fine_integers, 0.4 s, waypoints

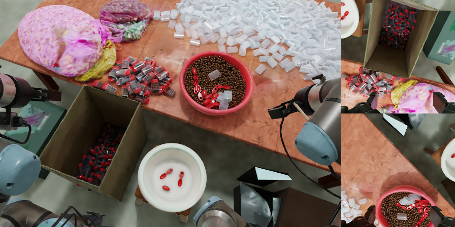R 414 -360 376, 37 7 -92, -47 87 -12, 88. L 377 357 407, 45 -1 -89, 0 100 -1, 88. Camera 51 -22 1014, 44 1 -90, 6 -100 2
41426,-35961,37560,-7054,26600,-406,8760,37709,35726,40673,3,26766,-72,8759

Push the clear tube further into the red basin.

46993,-33879,30758,-15824,24068,-957,8760,37710,35726,40674,3,26766,-72,8759
